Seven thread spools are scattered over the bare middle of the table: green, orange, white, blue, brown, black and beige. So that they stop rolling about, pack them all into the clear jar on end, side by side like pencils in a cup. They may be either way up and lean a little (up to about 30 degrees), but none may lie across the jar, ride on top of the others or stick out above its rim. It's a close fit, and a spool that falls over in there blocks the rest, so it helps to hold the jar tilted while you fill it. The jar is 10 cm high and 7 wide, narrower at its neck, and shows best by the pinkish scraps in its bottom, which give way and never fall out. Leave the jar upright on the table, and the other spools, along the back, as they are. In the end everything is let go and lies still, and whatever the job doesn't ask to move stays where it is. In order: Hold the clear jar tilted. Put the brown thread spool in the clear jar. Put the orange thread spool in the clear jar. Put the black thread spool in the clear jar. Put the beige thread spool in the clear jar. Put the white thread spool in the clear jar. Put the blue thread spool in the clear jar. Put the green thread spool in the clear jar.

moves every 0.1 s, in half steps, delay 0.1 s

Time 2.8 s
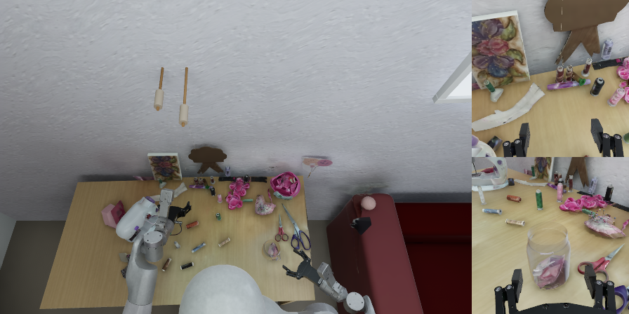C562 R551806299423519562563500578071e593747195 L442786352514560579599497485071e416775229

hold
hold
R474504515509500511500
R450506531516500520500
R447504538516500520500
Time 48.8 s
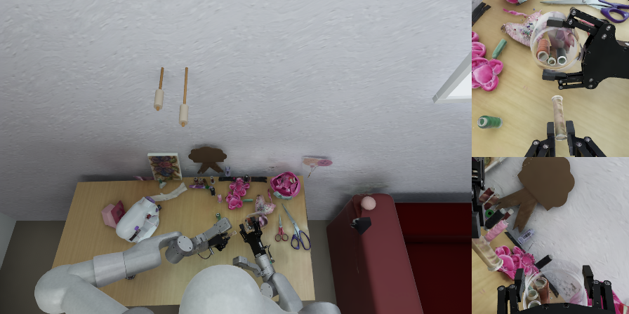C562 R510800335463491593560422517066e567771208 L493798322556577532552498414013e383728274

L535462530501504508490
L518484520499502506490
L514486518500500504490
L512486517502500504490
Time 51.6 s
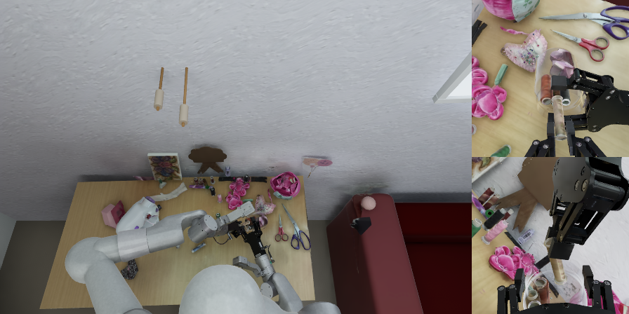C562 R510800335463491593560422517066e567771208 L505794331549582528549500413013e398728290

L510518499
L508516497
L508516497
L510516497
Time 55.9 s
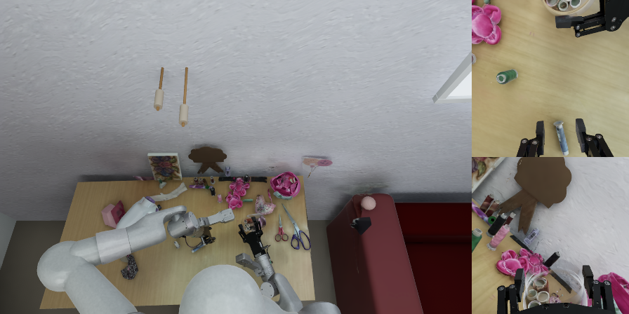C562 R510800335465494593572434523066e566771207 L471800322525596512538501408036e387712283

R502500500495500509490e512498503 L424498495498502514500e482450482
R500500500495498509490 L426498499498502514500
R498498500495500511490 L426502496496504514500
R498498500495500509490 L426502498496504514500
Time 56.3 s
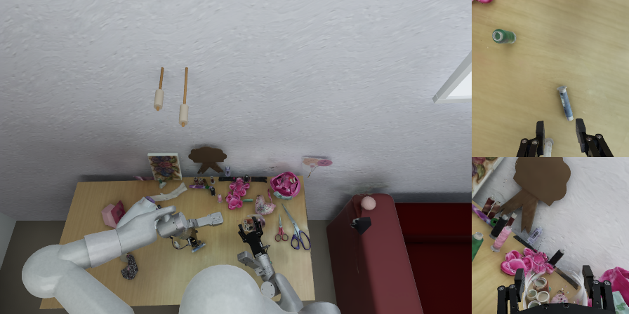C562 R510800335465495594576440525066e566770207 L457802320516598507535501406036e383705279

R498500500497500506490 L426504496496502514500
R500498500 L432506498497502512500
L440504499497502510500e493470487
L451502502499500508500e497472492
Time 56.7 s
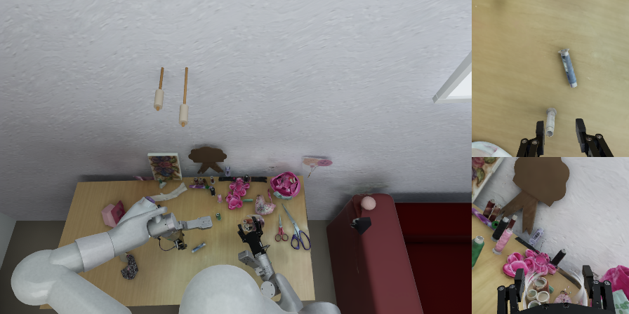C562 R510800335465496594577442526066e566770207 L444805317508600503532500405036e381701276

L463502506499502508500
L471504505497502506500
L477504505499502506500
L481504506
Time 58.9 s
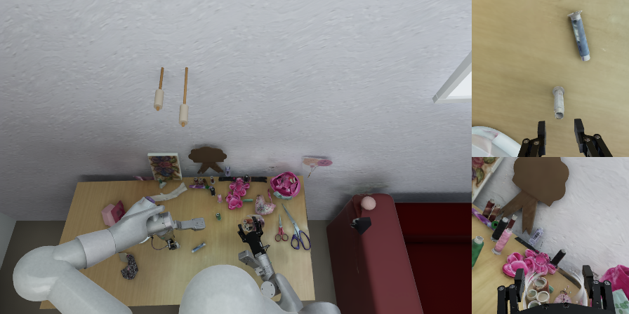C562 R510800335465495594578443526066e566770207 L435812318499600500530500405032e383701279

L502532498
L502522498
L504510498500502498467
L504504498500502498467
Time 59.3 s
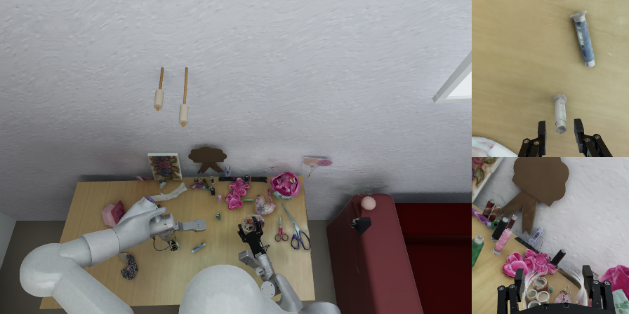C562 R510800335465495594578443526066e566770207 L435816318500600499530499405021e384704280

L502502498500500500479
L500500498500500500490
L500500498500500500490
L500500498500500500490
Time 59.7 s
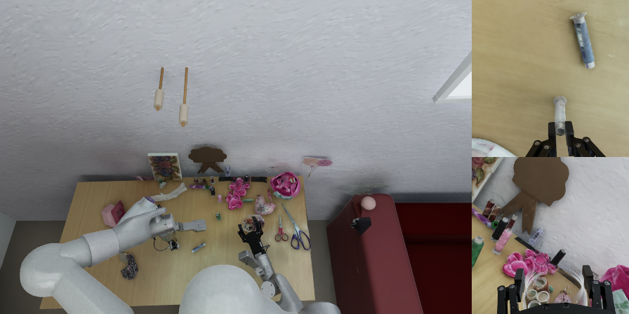C562 R510800335465495594578443526066e566770207 L435816318500600499530499405011e384704280

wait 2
L500488500
L500476500
L509460507507498493490
L517450510512494485490
L547438513512492481490
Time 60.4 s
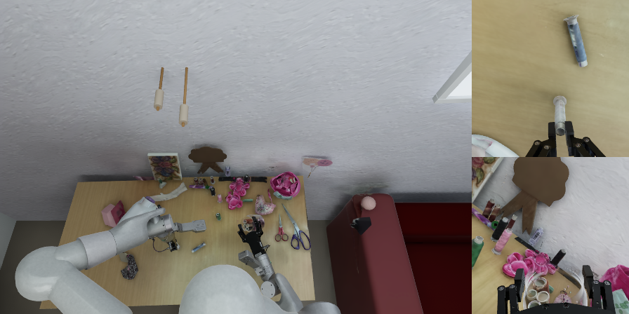C562 R510800335465495594578443526066e566770207 L437811317504600501532500405011e382703277

L570428518512492479490
L576438519512496483490
L568452518510496485490
L563464511508496487490
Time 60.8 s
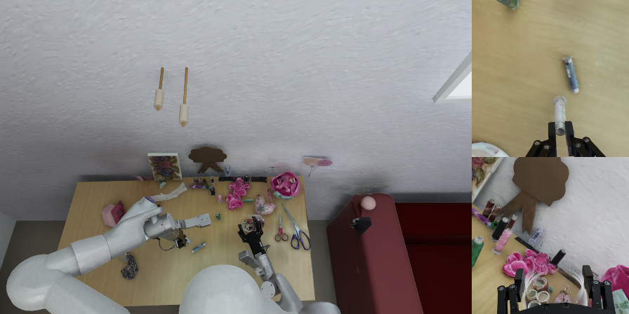C562 R510800335465495594578443526066e566770207 L451799320517598509537502407011e380702274

L564470507505496489490
L568472506506498487490
L568474506506498487490
L568476506506496487490e517494524
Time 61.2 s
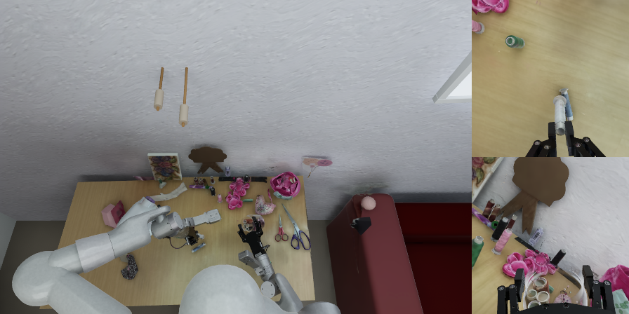C562 R510800335465495594578443526066e566770207 L464794321525596514540502409011e382704277

L572476506506498487490e521494529
L565472512507498489490
L569472514508496487490
L574480506506498487490
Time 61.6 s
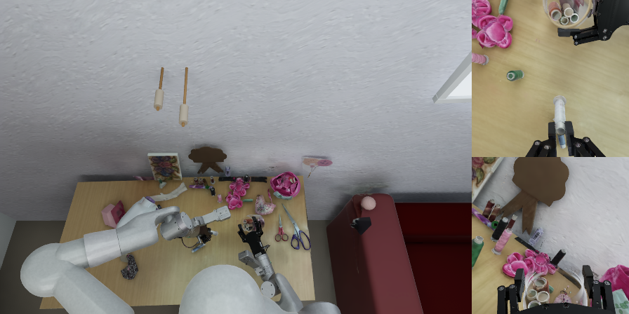C562 R510800335465495594578443526066e566770207 L477789323533592519544502410011e386704282

L572482504506498487490
L570486506506498487490
L566488508504498486490
L558490507503498488490
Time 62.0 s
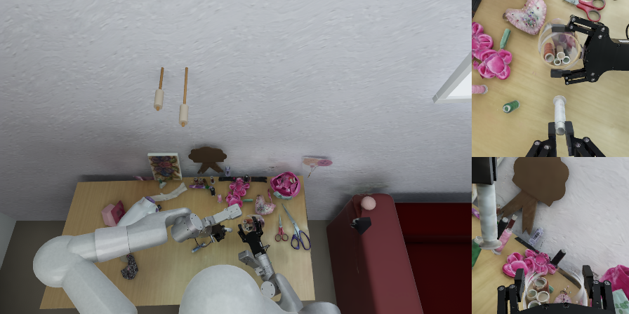C562 R510800335465495594578443526066e566770207 L491786324542588522546501411011e390707287

L545492507503498492490
L538498504503498492490
L532502506503498492490
L524504503501498494490
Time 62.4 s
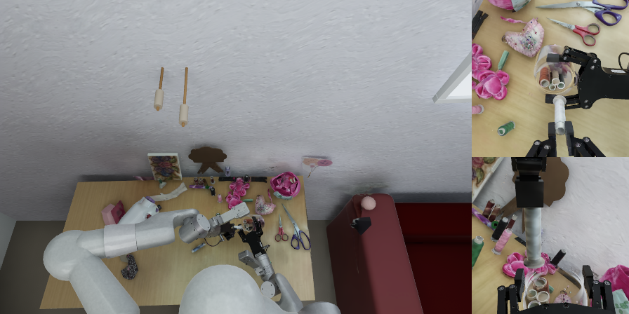C562 R510800335465495594578443526066e566770207 L499785325546585525547500412011e393709290

L520502504503498494490
L518502504
L518502504500500496490
L518502504501500494490
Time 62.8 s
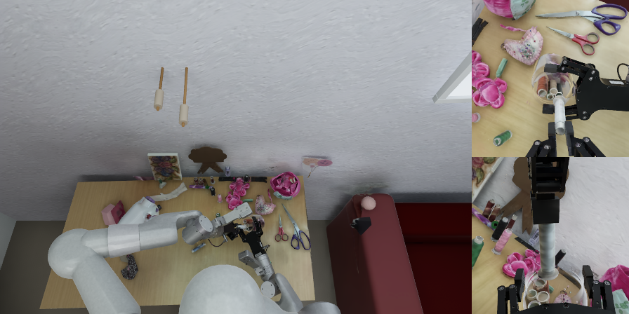C562 R510800335465495594578443526066e566770207 L502786326548583526548500412011e395711291

L518502504
L512502501500500498490
L508500501e502510500
hold
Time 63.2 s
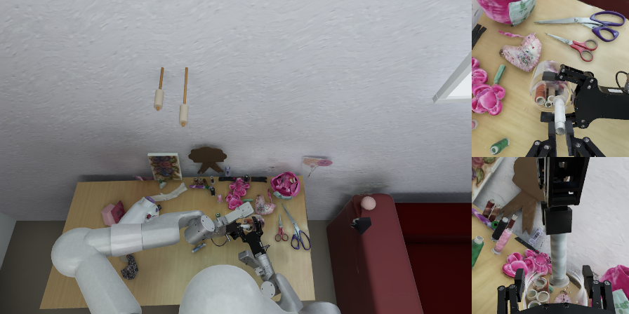C562 R510800335465495594578443526066e566770207 L504786327550582527548499412011e396712292

hold
hold
hold
L500504504502498500490
L502510504504496500490
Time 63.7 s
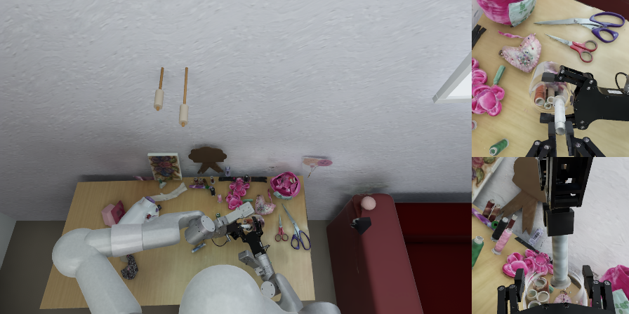C562 R510800335465495594578443526066e566770207 L504786327550582528549500413011e396713292

L504510500
L508512497
L510512501
L508510501
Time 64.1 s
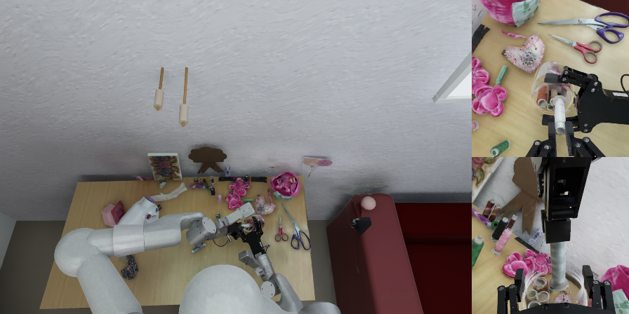C562 R510800335465495594578443526066e566770207 L505788328549582529550501413011e397714293

L506510501
L508512503
L508512503
L508510501
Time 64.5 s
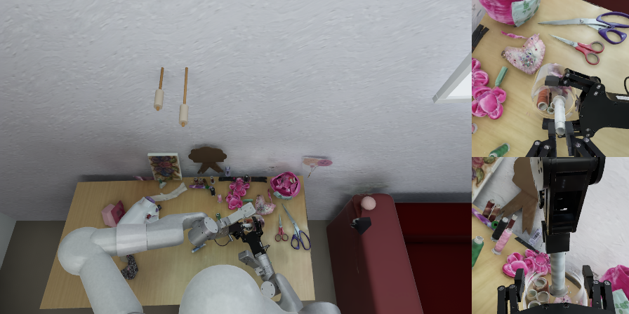C562 R510800335465495594578443526066e566770207 L506790329549582529550501413011e398715294

L508512501
L508512499
L508512499
L510512501
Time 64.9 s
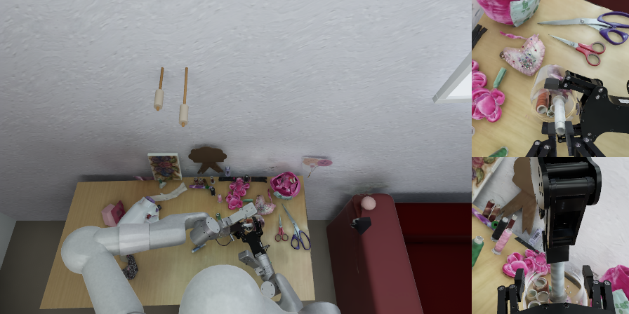C562 R510800335465495594578443526066e566770207 L507792329549582529550501413011e400716294

L508510501
L508510501
L508512503
L508512501
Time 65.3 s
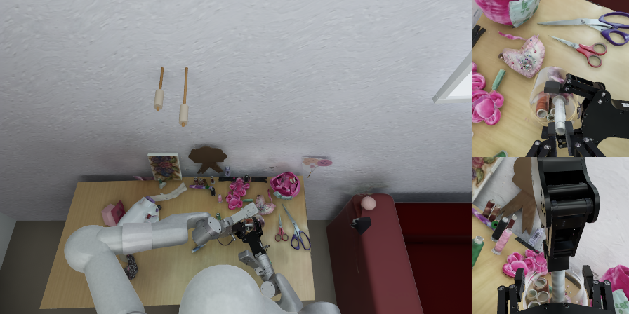C562 R510800335465495594578443526066e566770207 L508794330549582530550501413011e401717295

L508512501
L510512501
L508510499
L508510499
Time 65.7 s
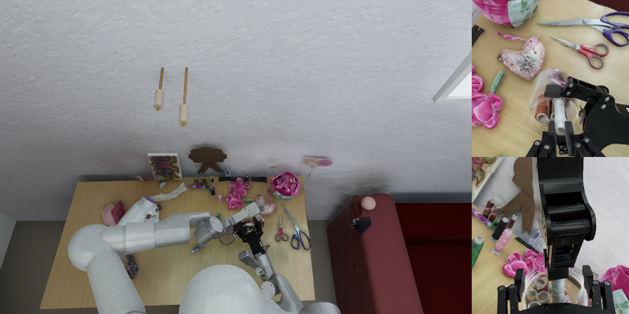C562 R510800335465495594578443526066e566770207 L510796331549582529550501413011e403719296

L508512501
L508512501
L506506499500502500514
L504502498500502500506
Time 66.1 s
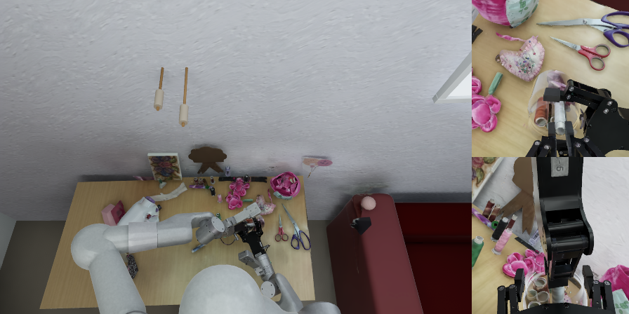C562 R510800335465495594578443526066e566770207 L511798331549582529550501413011e404720297

Le498510498
Le498510496
hold
hold
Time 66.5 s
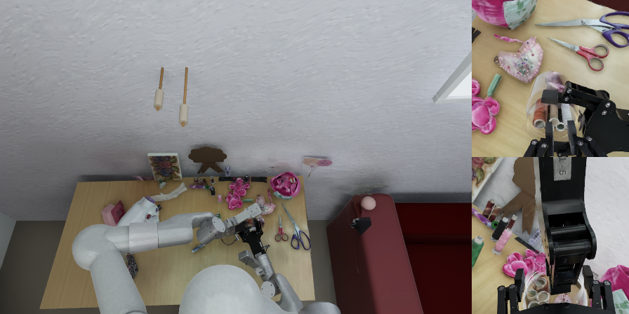C562 R510800335465495594578443526066e566770207 L511798331549582529549501413017e404721296

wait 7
L491486495
L481470490
L467470488505498493500
L459476491512498485500
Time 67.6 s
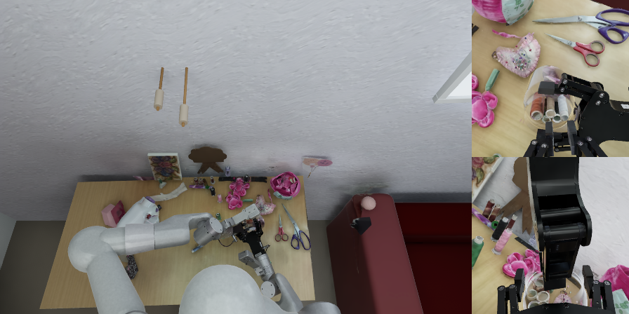C562 R510800335465495594578443526066e566770207 L508794329551581530549501413016e399720293

L442498481508498487521
L435514472503500488521
L433520474503498490514
L433524474505498491500e442508423
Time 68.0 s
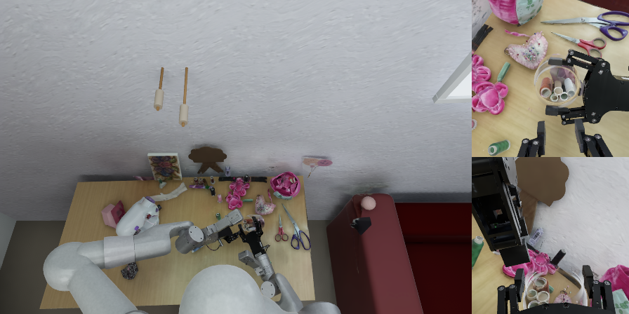C562 R510800335465495594578443526066e566770207 L496795326558574535550501413036e386719281

L435526472505498489500e447508421
L433528472503498488500
L435528474503498490500
L434530476503498490500
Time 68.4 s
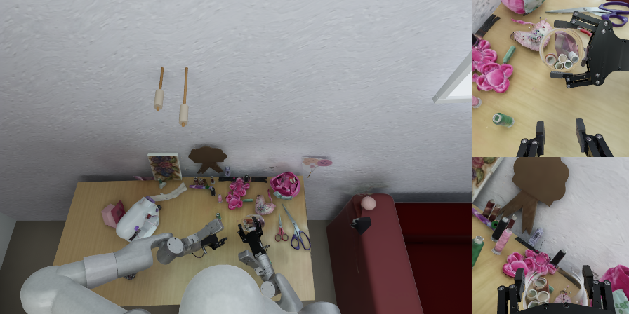C562 R510800335465495594578443526066e566770207 L483799321564567538550501414036e377719267

L434532476503498490500
L432534478503498490500
L434534478503498490500
L434536478503498490500
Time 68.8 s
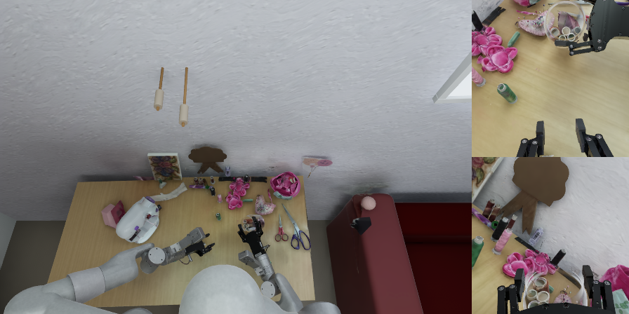C562 R510800335465495594578443526066e566770207 L470805317569560541551501414036e372718256

L436538479505498491500
L442538479505498491500
L450536480503498492500
L461528485501498494500
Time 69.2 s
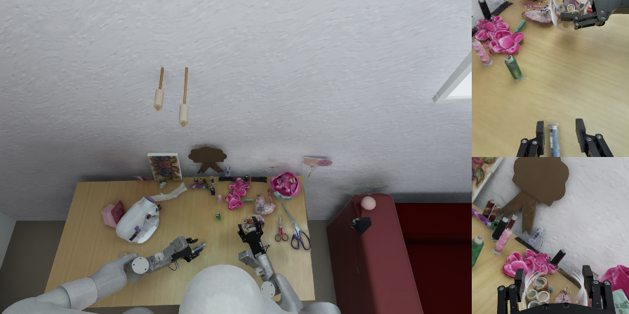C562 R510800335465495594578443526066e566770207 L459811314572554544551500414036e371718250

L471524489501500494500
L479522492503500494500e501516494
L485522492e502516496
L491516493500500496500
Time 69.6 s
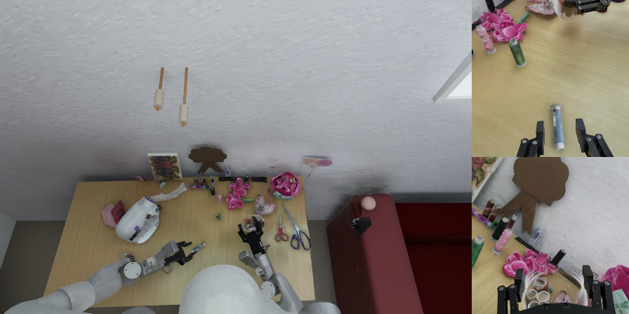C562 R510800335465495594578443526066e566770207 L453816312574551545552500415036e371720250

L494512495503500494500
L494512495
L493512495
L492510497500500496500
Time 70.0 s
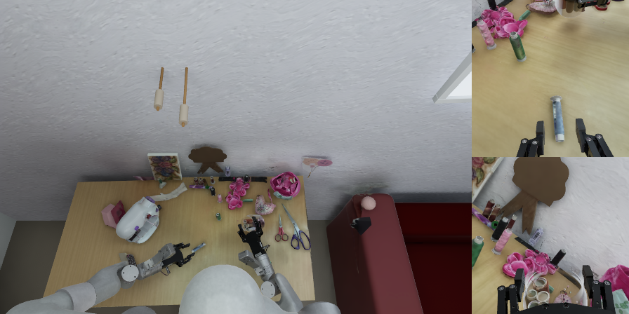C562 R510800335465495594578443526066e566770207 L451818311575549545552500415036e371721250

L496508496
L500506496
hold
hold
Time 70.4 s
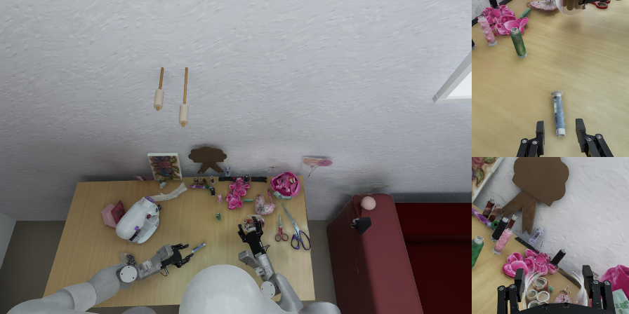C562 R510800335465495594578443526066e566770207 L451819311575547545552499415036e372722250

hold
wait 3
L513514508500498500495
L525526513502496500495
L521534508
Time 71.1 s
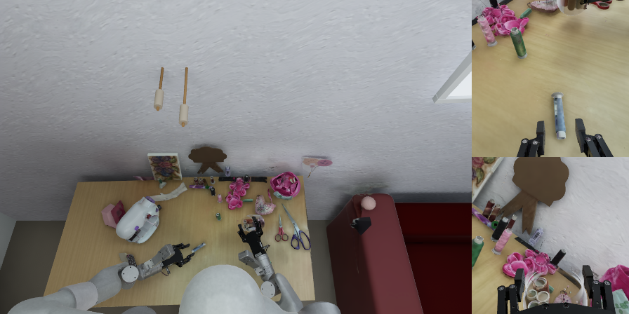C562 R510800335465495594578443526066e566770207 L453821313575547547554499416033e373724252

L508536501
L500530498
L498520498
L498510500500500500468
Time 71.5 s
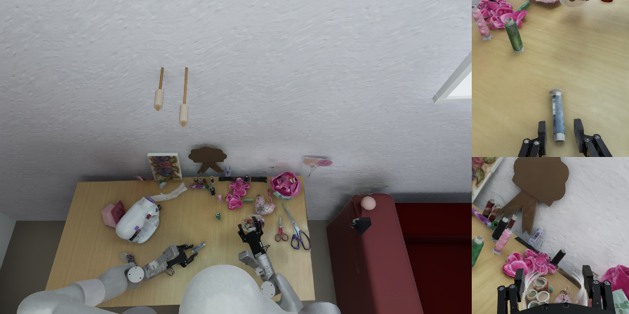C562 R510800335465495594578443526066e566770207 L454827312575547547553500415032e375728256

L500504500500500500468
L500500500500500500479
L500500500500500500490
L500488500500500500490
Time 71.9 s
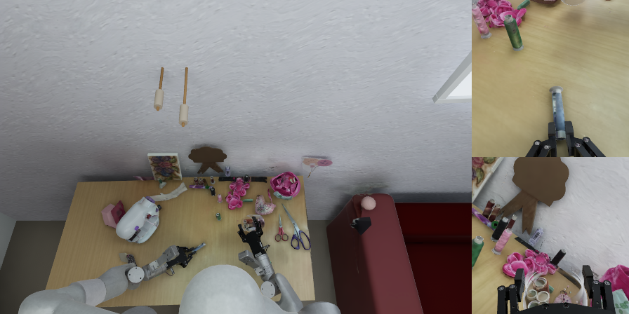C562 R510800335465495594578443526066e566770207 L454827313575547547553500415011e375728255

L500476500500500500490
L503458506492500515490
L508446515485500528490
L535414528486502531490
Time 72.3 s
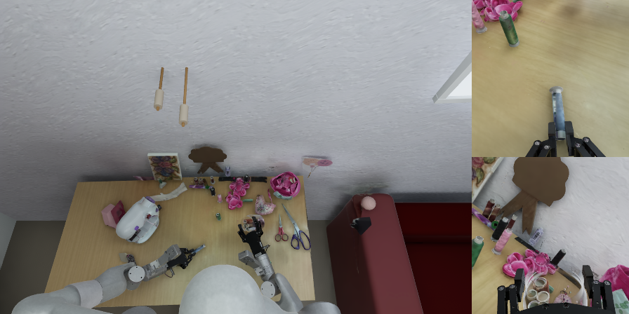C562 R510800335465495594578443526066e566770207 L455823311569559542554498416010e373723254

L556400537486502533490
L576396543488504531490
L581400546488506531490
L590408545488506531490
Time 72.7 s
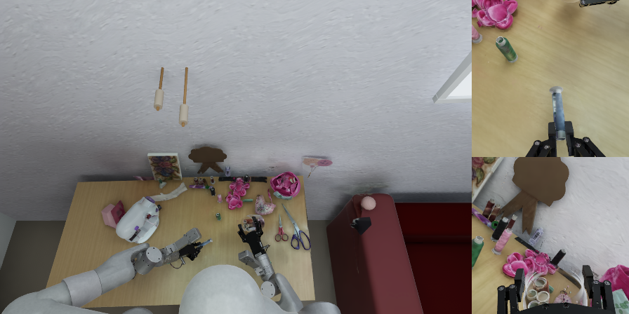C562 R510800335465495594578443526066e566770207 L466808316552580531554498416010e374718260

L591412547488506531490e560518622
L593418545486508531490e585516637
L597424545486506531490
L586436544491506527490
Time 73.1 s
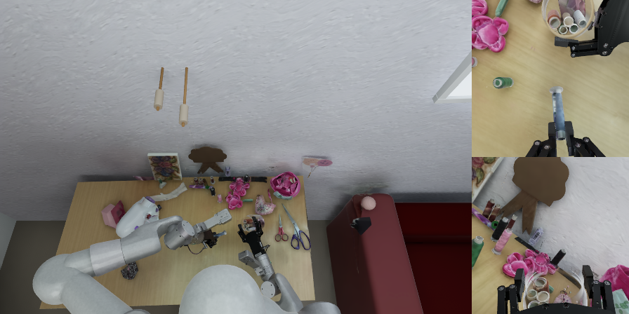C562 R510800335465495594578443526066e566770207 L483794322532593517552498415010e388718282

L572448540494506521490
L550460534494504517490e587426570
L541466531496504514490e575416551
L527476531498502516490
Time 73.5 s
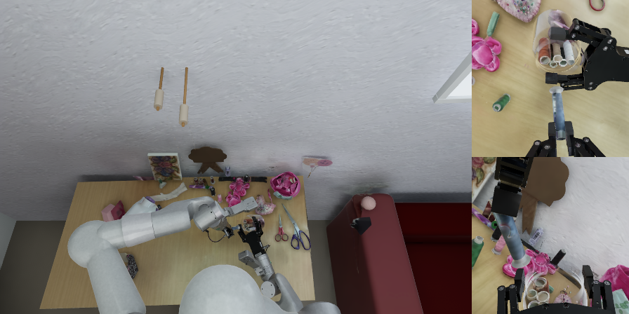C562 R510800335465495594578443526066e566770207 L495787327520597509549498413010e407712299

L524486523498500514490
L522490519499502512490
L516490516499502510490e549446514
L514490516499500508490e545440509
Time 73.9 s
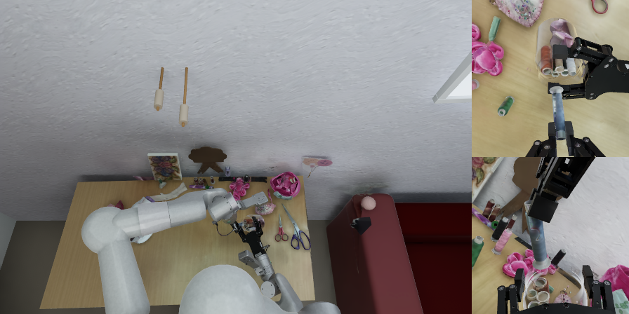C562 R510800335465495594578443526066e566770207 L500787328513599504549498413010e418704304

L510488521501500508490
L510490515499500506490
L513490512499502506490e540460503
L509490511499502506490e538452500
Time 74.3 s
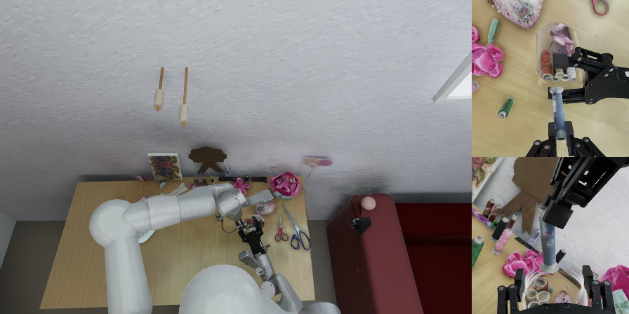C562 R510800335465495594578443526066e566770207 L503787329509600502549497413010e425697306

L502488516504500504490
L499492512
L499492508
L499492508
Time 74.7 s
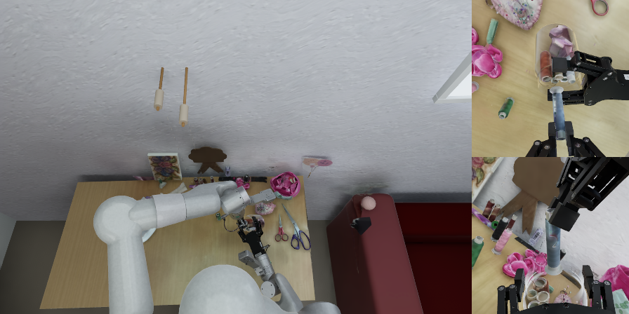C562 R510800335465495594578443526066e566770207 L503786331507600502549498413010e429693306

L499492506
L500496504
hold
hold
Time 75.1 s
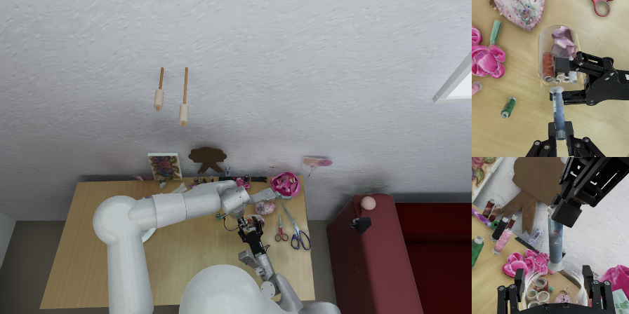C562 R510800335465495594578443526066e566770207 L503785331507600503549500413010e429692306

hold
L504502502
L507506505
L507508505
L506512501e522476499
L508518497e527472497
L501506508
